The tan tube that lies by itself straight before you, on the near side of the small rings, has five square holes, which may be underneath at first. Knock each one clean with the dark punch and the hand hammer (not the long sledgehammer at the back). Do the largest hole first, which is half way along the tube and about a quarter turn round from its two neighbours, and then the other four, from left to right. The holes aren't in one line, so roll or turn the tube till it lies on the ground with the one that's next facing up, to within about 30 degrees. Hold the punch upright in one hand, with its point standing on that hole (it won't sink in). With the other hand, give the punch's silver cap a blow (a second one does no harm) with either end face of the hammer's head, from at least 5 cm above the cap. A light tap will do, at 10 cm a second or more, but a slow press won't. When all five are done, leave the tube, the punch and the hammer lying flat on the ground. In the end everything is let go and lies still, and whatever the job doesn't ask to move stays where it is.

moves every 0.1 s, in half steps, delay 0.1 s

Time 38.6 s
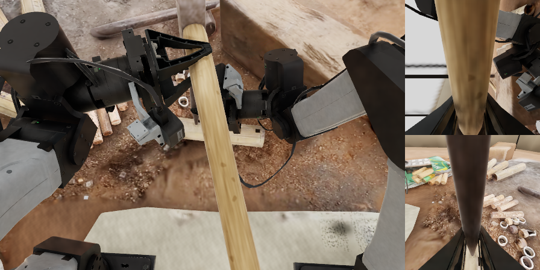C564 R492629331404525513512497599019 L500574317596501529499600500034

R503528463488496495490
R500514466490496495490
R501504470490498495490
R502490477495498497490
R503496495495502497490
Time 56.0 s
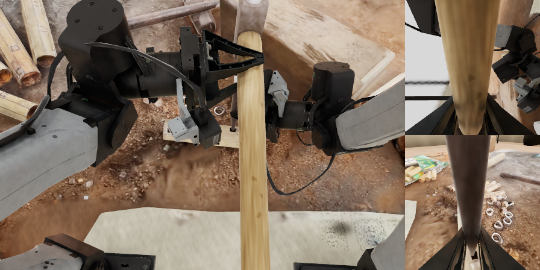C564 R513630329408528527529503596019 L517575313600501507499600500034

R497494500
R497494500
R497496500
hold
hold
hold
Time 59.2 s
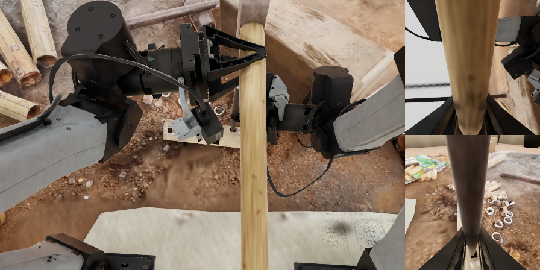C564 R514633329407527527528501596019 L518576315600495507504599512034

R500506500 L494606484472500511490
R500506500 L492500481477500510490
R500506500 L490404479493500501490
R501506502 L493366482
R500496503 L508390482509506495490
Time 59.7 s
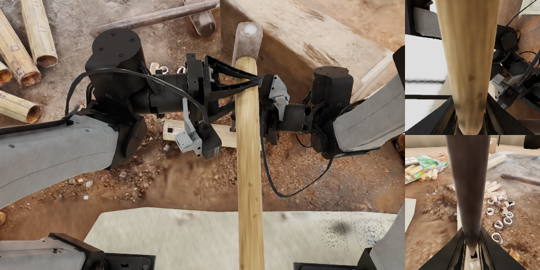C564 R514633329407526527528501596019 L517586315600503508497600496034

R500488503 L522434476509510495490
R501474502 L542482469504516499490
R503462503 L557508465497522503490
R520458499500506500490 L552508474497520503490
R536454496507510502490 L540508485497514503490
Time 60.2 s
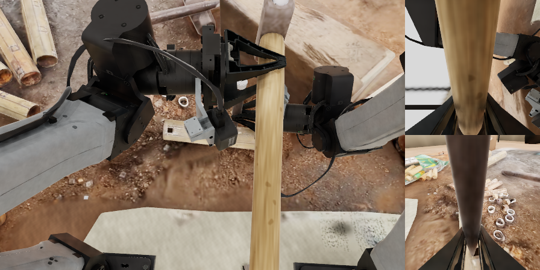C564 R514633328408529526529505596019 L524574311600500498500600501034

R557460490510514502490 L519506492498508501490
R566466485513514502490 L510504494
R553472489513508502490 L505504496
R536474490514502504490 L503502497
R515474493514498504490 L503502495
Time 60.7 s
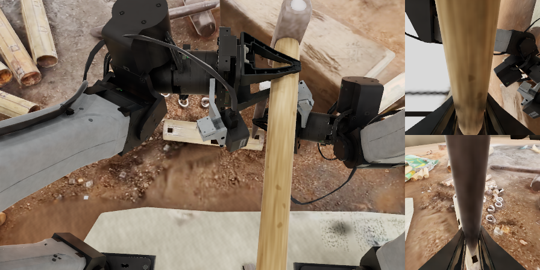C564 R526633326412531537540506591019 L528575310600500494500600500034

R506474495511496504490 L503502495
R502472499508496503490 L502502496
R502472499508496503490
R500472500508496503490
R500472500508496503490
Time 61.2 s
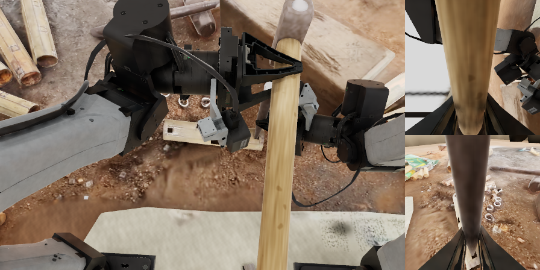C564 R527633325412530537540504591019 L528575310600500494500600500034

R500474500508496503490
R497478500508496503490
R496486498505496503490
R497492497
R499494498
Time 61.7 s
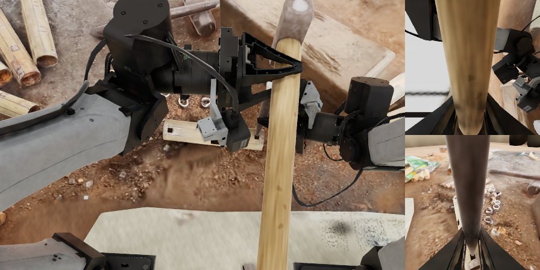C564 R527630325412528537540502592019 L528575310600500494500600500034

R498496501
hold
hold
hold
hold
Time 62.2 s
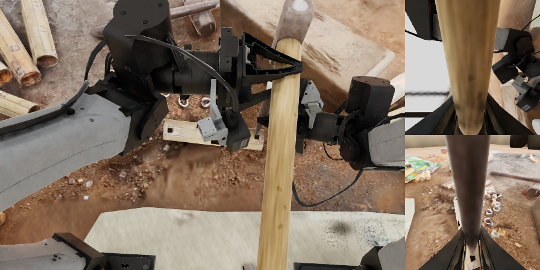C564 R527629325411527537539501592019 L528575310600500494500600501034

R503508500
R506514500
R506520498497502500490
R506524498
R503530495493502501490
R502530496493502501490
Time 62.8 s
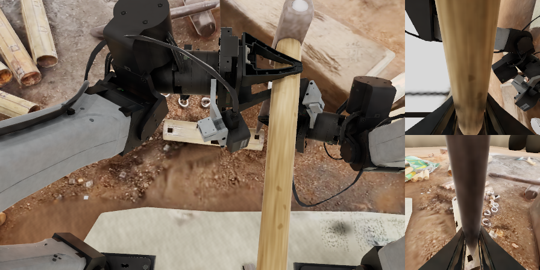C564 R527629326411526538539498592019 L528575310600500494500600500034

R502528496492502499490
R503524495490502501490
R502522496490502501490
R502522496490502501490
R502520496490502501490
R502520496490502501490
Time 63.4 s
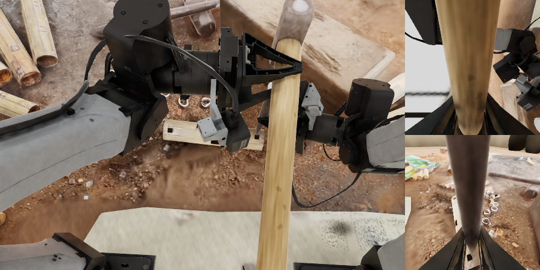C564 R527631326411526538539498592019 L528575310600500494500600500034

R502516496493502501490
R502510499
R502504499
R501502502
hold
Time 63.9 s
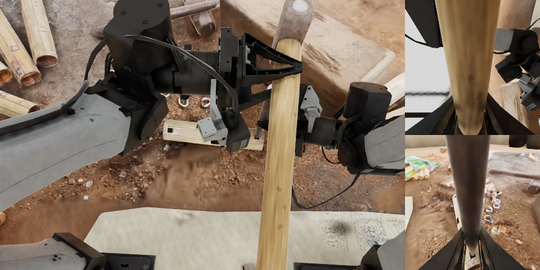C564 R528633325411526538540502592019 L528575310600500494500600500034

R501504502 L502500499
R501508502 L502500499
R501508502 L502546499
R500508500 L503592500
R500508500 L500640497493500504490
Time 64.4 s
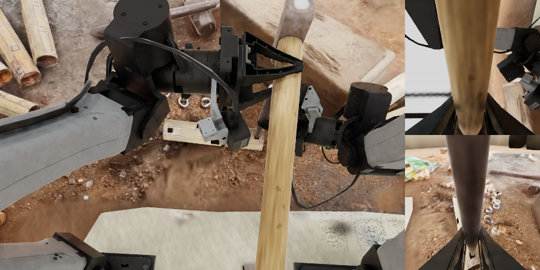C564 R528633325411526538540501592019 L529575310600498493502600506034

R500508500 L498678491482500510490
R500508500 L495586488481500511490
R500508500 L493482485484498509490
R500508500 L493402485488498505490
R501508502 L492364488
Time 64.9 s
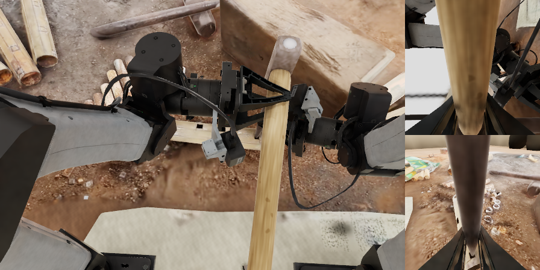C564 R528633325411525538539501592019 L529591310600503492497600498034

R501498502 L482378507511492491490
R501488502 L469410522517486489490
R501472502 L442460549506476495490
R501456504 L419486577499464498490
R502448506505500493490 L393490602497452500490
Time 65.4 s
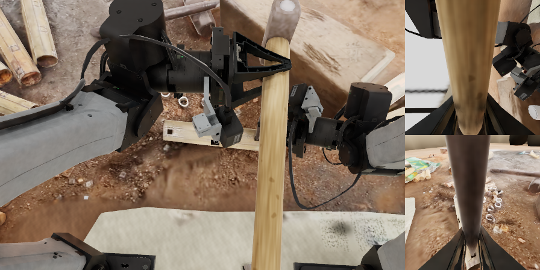C564 R528633324411528537540506591019 L524578315600502500498600499034

R501436507511496491490 L379492611497446500490
R502440509517490480490 L365498607496440501490
R506448513522486471490 L357504601494438502490
R511460509525482455490 L350514592491436505490
R514468507527478445490 L347518583490436506490
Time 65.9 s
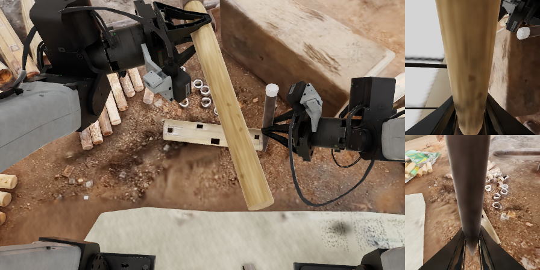C564 R530632319416544531541517590019 L497581339592506539497599490034

R515472508528472434490 L343526569488434510490
R515478508525470431490 L342532559486434512490
R518482508523470428490 L342542540482436516490
R521486506517472428490 L345548528480436520490
R522486505514474427490 L352562505474440522490
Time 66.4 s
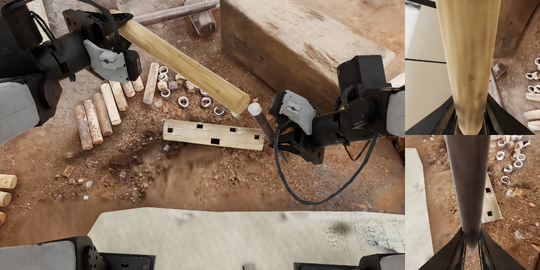C564 R533636313438577514530507595019 L463595352562526574500594467034

R524486506511476427490 L359566492471444525490
R525486508509478427490 L373582469464452528490
R526486509507480428490 L389590453457458529490
R528492508504482428490 L410598432449468533490
R528500502500484426490 L427606418444476532490
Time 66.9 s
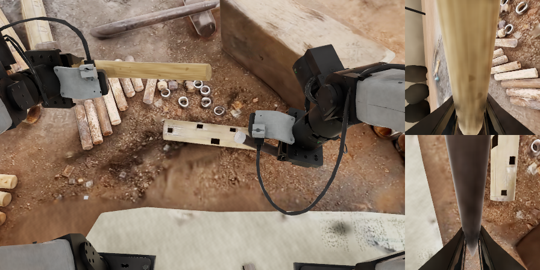C564 R537639307480598501513502599019 L435617345521563574505575434034

R527508504501488433490 L445608402439488534490
R525514508503490439490 L458612389434496533490
R520530514508494454490 L475614372428506533490
R514546517510496465490 L487618359425514532490
R508558519510498478490 L504620360430522529490
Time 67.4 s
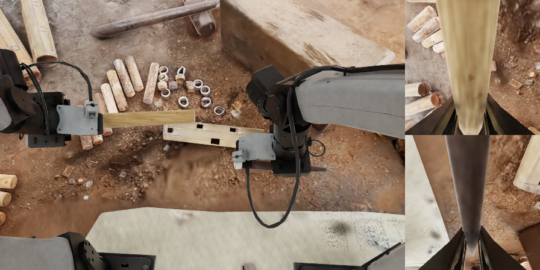C564 R541648303519598494504506600019 L423638324495593537501537407033

R509568511507498486490 L517624359430528523490
R510556499502498490490 L528610382445528513490
R509540495501498492490 L529592404460526508490
R504522499502498493490 L521568429473520505490
R503516503503498495490 L519556439479516500490
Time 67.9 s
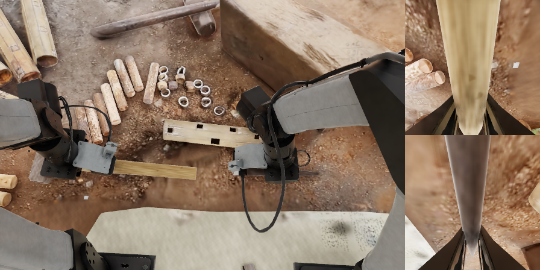C564 R542661304524597495504504600019 L424656310484598510489508401033

R503514503503498495490 L518550438479512497490
R501512502503496495490 L519548433478512495490
R503504500503496495490 L521542432478510495490
R503498500503496495490 L521534432478510495490
R501494502505496496490 L519528433479510497490
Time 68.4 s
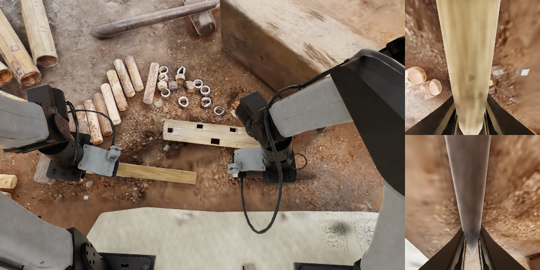C564 R542665304524597495504504600019 L424660310483598510488508401034

R500492503505496496490 L519526436479510497490
R501492502503496495490 L521526435479510497490
R500492503503496495490 L521526435480510496490
R501492504 L517524440480510496490
R500492506 L512518456485510497490
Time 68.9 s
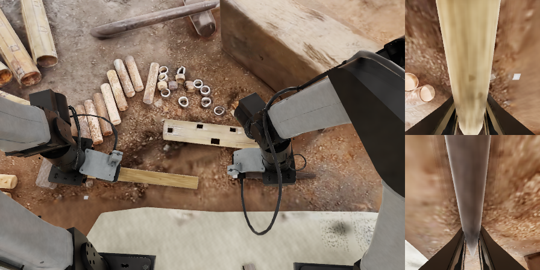C564 R542665304525597497503503600019 L425662307484599507487505401033

R500494506 L506508476492508499490
R498494504 L501502492
R498494504 L499500496
R498496504
R498496504
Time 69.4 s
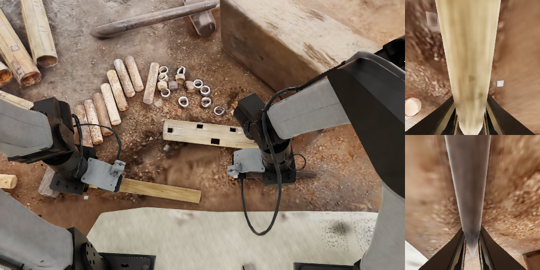C564 R542665304527596498503502600019 L426664303486599503483500401033

R498496504501502502528 L499500498498498501518
R498496504501502502528 L499500498498498501518
R497496503501500502521 L499500498500498500516
hold
hold
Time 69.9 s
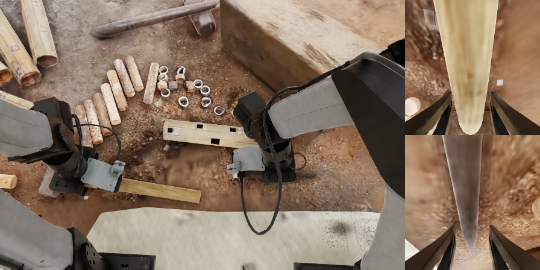C564 R542664305526597499503500600045 L426664303485599503483500401050

hold
R496486498 L504482499
R492468499 L507466499
R478436505 L511432504
R465410514505500506500 L513410510
R460402515508502506500 L511400517507498502500
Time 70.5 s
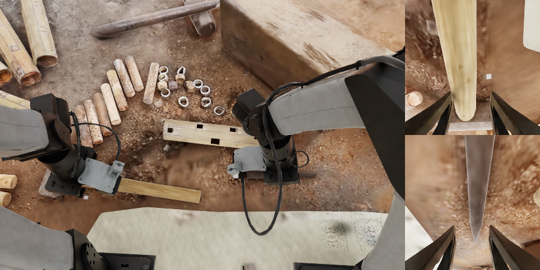C564 R542657303528596495502504600045 L428657300486599499482497402050

R460406515508502506500 L508400525510496502500
R468432512505502506500 L505424522510494502500
R475452511504502505500 L503444521510494502500
R484476506 L500468516506494500500
R488488505 L499482514503496500500
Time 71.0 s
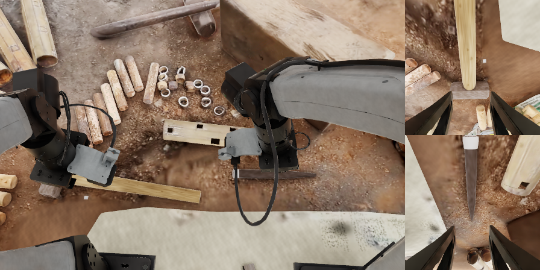C564 R537641305528596498502502600045 L430641301485599502481499402050

R491494505 L499490514
R491496505 L499492511
R491496505 L499492511
R491496505 L499492511
R493496504 L499494511
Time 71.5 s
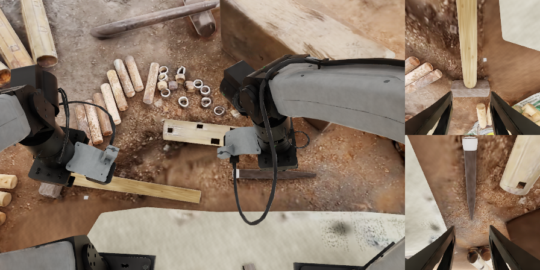C564 R537641305528596498502501600045 L430640301485599502482500402050

R493498501 L500498506
R494500500
hold
hold
hold
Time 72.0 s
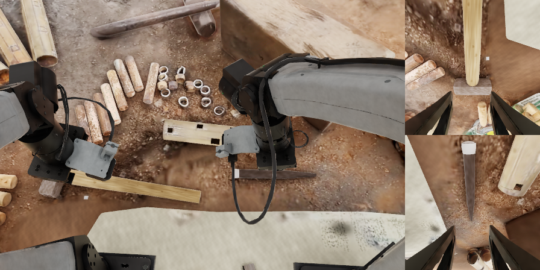C564 R536640305527596498503501600045 L430639302485599504483501401050

hold
hold
hold
hold
hold
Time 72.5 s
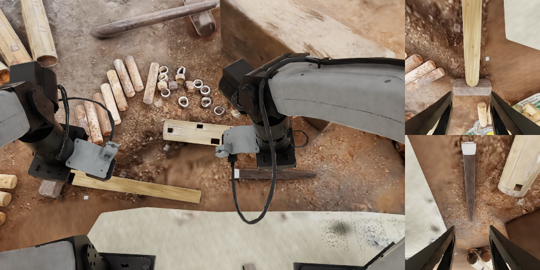C564 R536640305526596498503501600045 L430639302485599503483500401050

hold
hold
hold
hold
hold
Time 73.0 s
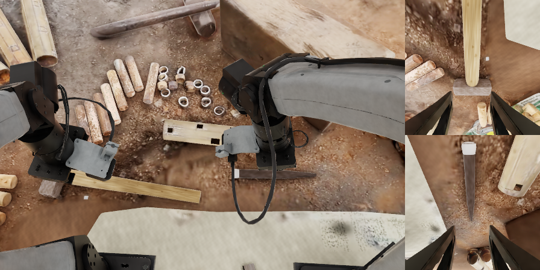C564 R536640305526596498503501600045 L430639302485599503483500401050

hold
hold
hold
hold
hold
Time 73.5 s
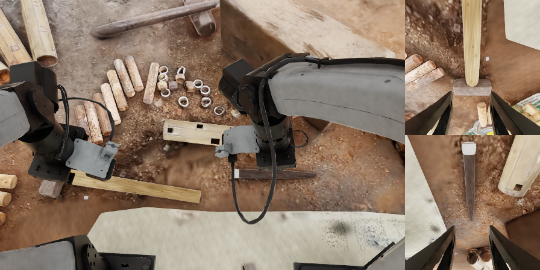C564 R536640305526596498503501600045 L430639302485599503483500401050

done
